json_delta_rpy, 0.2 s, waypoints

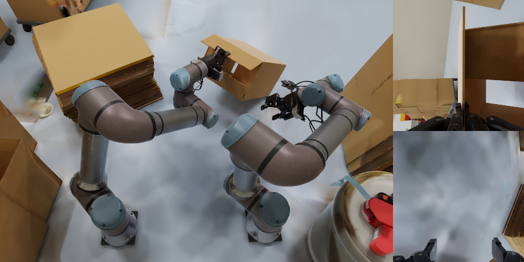R 420 -342 250, 17 62 -77, 20 74 64, 76. L 636 -164 394, 71 -67 -19, -14 14 -98, 4. Camera -335 -2 1211, 57 -2 -82, -2 -100 1

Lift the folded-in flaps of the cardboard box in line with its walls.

{"right": {"position": {"x": 7.3, "y": -0.1, "z": 0.0}, "rotation": {"roll": -0.1, "pitch": 0.0, "yaw": 0.1}}, "left": {"position": {"x": -16.1, "y": 13.7, "z": -10.5}, "rotation": {"roll": -0.6, "pitch": -0.4, "yaw": 0.0}, "grip": 0.00}}
